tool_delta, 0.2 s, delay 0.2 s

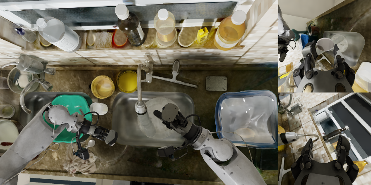R -76 882 19, -78 -30 55, 42 -90 11, 80. L -294 1078 -91, 72 56 -40, -62 79 -1, 52. Camera 1290, -16 98 9, 99 16 0

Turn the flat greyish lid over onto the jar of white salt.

R522474491505518472499 L506454500528497478498
